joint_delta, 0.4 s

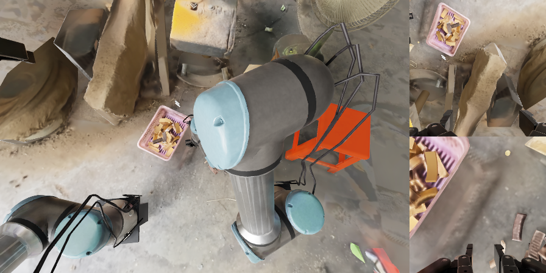R joints 113 -53 138 -175 -90 -161, 307 -31 -343, 0 0 -100, 7 -100 0, 32. L joints 73 -126 111 -103 -82 -15, 375 366 239, 50 -2 -87, 0 100 -2, 88. Camera 80 -1 566, 29 -7 -96, -9 -100 4

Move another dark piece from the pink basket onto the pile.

R553481465554500559499
